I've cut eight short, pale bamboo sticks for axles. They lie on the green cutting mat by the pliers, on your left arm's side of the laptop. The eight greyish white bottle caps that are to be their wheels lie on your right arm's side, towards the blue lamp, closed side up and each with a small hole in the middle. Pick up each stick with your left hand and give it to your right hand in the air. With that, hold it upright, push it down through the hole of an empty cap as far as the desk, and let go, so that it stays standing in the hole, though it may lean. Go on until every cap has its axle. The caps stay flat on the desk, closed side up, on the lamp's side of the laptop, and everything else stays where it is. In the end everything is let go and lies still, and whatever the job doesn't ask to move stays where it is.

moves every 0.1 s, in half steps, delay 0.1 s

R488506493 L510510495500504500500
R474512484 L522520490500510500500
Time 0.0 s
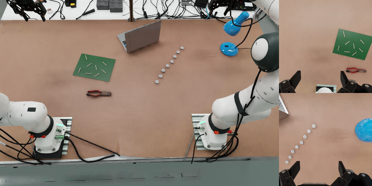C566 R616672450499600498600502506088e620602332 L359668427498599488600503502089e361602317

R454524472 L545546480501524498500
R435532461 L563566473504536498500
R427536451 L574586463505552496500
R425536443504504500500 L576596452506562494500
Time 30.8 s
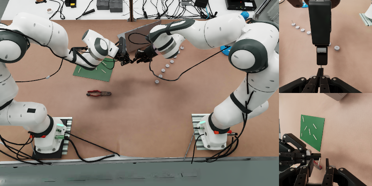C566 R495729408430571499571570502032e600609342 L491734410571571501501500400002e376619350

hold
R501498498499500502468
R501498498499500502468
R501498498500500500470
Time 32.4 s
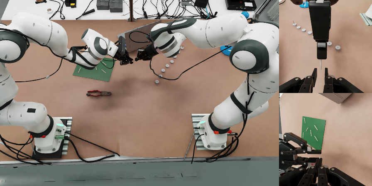C566 R500725412430572500572570503003e602607340 L487732412569572500497502400022e375617348

R660492557497500463496 L373494493509530536500
R672506567495500450496 L369510488512534542500
R674518573497502444496 L375518487514536546500
R668528574497502440496 L382526487515540549500
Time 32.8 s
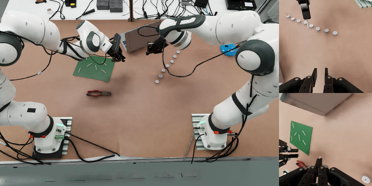C566 R525725424450586500586550503003e606606338 L470735415552585495479507403022e374614344

R659534580498502438496 L389532486515542552500
R653538588497502440496 L392536488514542550500
R650544596497504440496 L395536492515542549500
R644558602497504444496 L398538494514540546500
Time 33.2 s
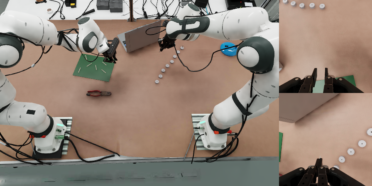C566 R546727434475597501597525504003e608606340 L457741415531595494459508409022e375613342

R641570607496504449496 L399538497512538545500
R636584608496502460496 L403544497510534541500
R634592607497502470496 L406552497509532538500
R621598597497502482496 L412564495504524528500
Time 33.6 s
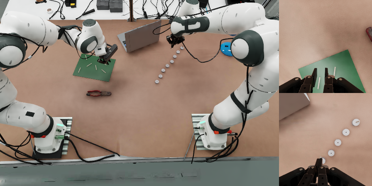C566 R567736448495600501600505502003e608611350 L443748417508600499441504419022e377613343

R610600588497500489496 L417574494500516519500
R587596572498498492496 L429578494498508511500
R567590559500498493496 L440580499500504504500
R542576542501498494496 L458568496
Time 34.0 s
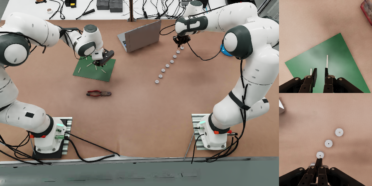C566 R581748457498600499600502500003e608618359 L433758418500600500436500423022e377616346

R526564530500496496496 L472556492
R518546520500496496496 L484538492
R516534517500496496496 L491524492
R516524517 L492514493
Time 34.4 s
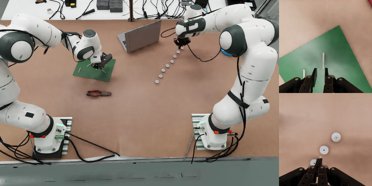C566 R582755459498600499600502500003e608622364 L430766418500600500435500424022e378619350

R515520514 L492508493
R515520514 L491504495
R516520512 L491506495
R516522512 L491506495
R516522512 L491506495
R516522512 L491508495
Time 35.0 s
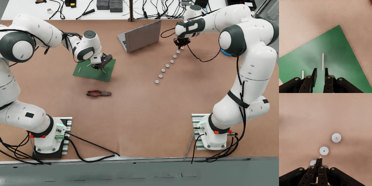C566 R582755459498600499600502500004e608622365 L430766417500600500435500424022e378619351

R516524512 L494506494
R516522512 L496506495
R512522512 L498504496
R510518511
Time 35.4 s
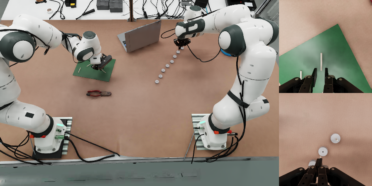C566 R583757460499600499600501501003e608623365 L429767417500600500435500424022e378619351

R508514510 L500502500
R509514508
R509514508 L502504501
R506514506
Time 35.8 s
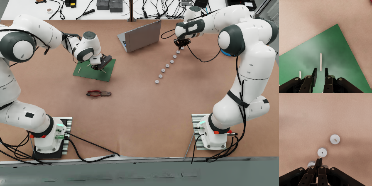C566 R584758460499600499600501502003e608624366 L429768417500600500435500424022e378619351

R504512505 L500504500
R502510504 L500504500
R502510504
R502510504 L501504503
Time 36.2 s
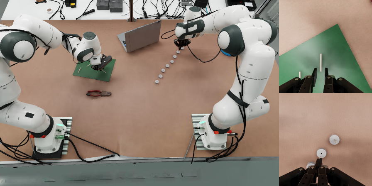C566 R584759460500600500600500502003e608624366 L429768417500600500435500424022e378620351

R501508505
R501508503
R499504502
hold
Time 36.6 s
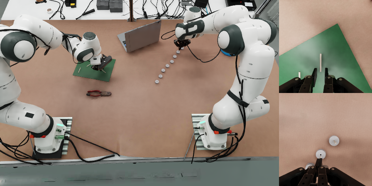C566 R584760461500600500600500502003e609625367 L429768417500600500435500424022e378620351

hold
hold
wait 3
R501500498 L501502503
L501504503
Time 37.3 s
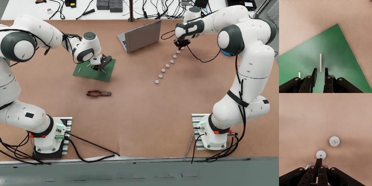C566 R584760461500600500600500502003e609625367 L429768417500600500435500424022e378620351

L501506503
R501502498 L501508503
L501508503
R501504498 L502506501
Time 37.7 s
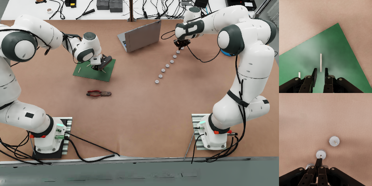C566 R584760461500600500600500502003e609625367 L429769417500600500435500424022e378620352

R501504498 L502504501
R501506498 L502504501
R501506498
R501508498
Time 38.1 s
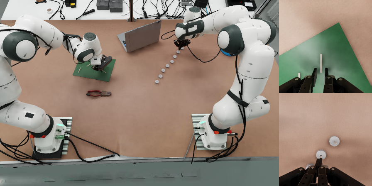C566 R584760461500600499600500502003e609625367 L429770417500600500435500424022e378621353

R501508498 L500502500
R501508498 L500502500
R500508500 L500504500
R500508500 L500504500
R500508500
R500508500 L500504500
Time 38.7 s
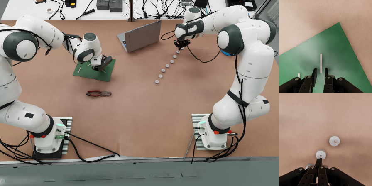C566 R584761461500600499600500502003e609626368 L429771417500600500435500424022e379621353

R500506500
hold
R500502500
R500502500
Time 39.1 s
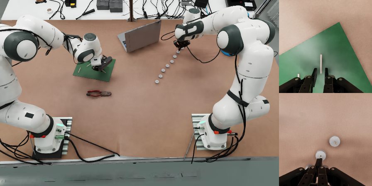C566 R584762461500600500600500502003e609626368 L429771417500600500435500424022e379621353

hold
R500504500
R500508500
R500510500
R500512500
R500512500
R500510500
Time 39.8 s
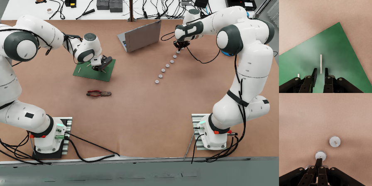C566 R584764461500600500600500502003e608627369 L429771417500600500435500424022e379621353

R500510500
R500508500
R499506502
R501504503
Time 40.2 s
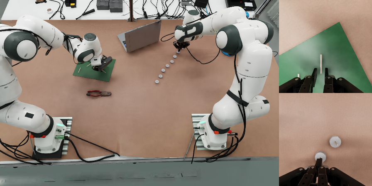C566 R584765461500600499600500502003e608627369 L429771417500600500435500424022e379621353

R501504503
R501504503
R501506503
R501506503
R499506502
R499506502
R499506502
R499506502
R499506502
R500506500
R500506500
R500502500
R500498500
R500498500500500500528 L500500500498500499479
R500498500500500500528 L500500500498500499479
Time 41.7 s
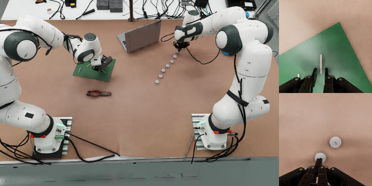C566 R584765461500600500600500502004e608627369 L429771417500600500435500424020e379621353

R500498500500500500528 L500500500498500499481
R501494503500500500515
R501490503
R501488503
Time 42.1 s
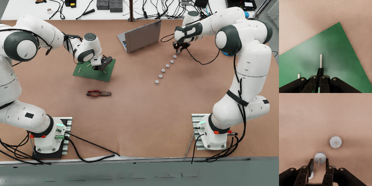C566 R584766461500600500600500502032e608628370 L429771417500600500435500424002e379621353

R502488501
R501490498
R502492497
R501494494
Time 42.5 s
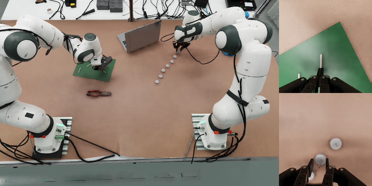C566 R584765462499600500600501502032e608628370 L429771418500600500436500424002e379621353

R502494492
R502494492
R501480494 L500484496
R500464496 L500468496
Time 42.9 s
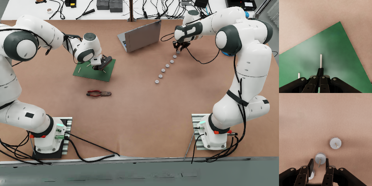C566 R584765461500600500600500502032e608627369 L429771418501600500436500423002e378621353

R497434493 L510440495498498499498
R494406491 L518414494498496499498
R461384467500500507500 L533400492496490491498
R429372443500500516500 L545392488496484484498
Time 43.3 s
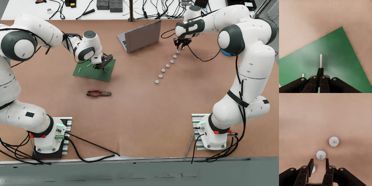C566 R584753462500600500600500502032e609622364 L434765418504600497438500421002e377620352

R387382413500500535500 L553402483493476477498
R364396389498500550500 L556414480490472470498
R356416375499498563500 L562426479487468467498
R363430375501498568500 L565434478487466464498
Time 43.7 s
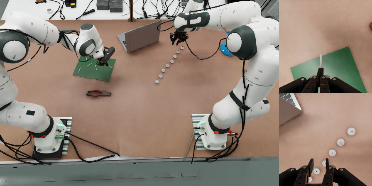C566 R562735450479598498598521501032e610613353 L445753416521597493451505413002e374616348

R368444382502500569500 L570440482488464462498
R370452386503502568500 L573444484489462460498
R367462391505502561500 L576452483489462460498
R363466394505504557500 L575460480489460460498
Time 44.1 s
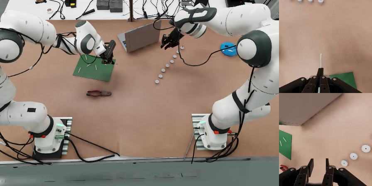C566 R538726432444583496583556501032e611607343 L459744415545589491471505404002e371615348

R360476399507504539500 L577468481490462463498
R361484401506504525500 L579474482489464465498
R370496414507504511500 L581480482489468468498
R378502424507504504500 L583482483490472470498
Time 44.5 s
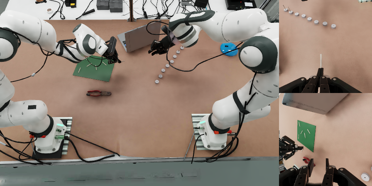C566 R515722417429571496571571501032e608605338 L472738413563577496491502400002e368617349

R402514445506504501500 L580484483494480480498
R421522464504506500500 L578486487495486485498
R447530484502508501500 L565486493498492492498
R461536499500508500500 L554490495499494497498
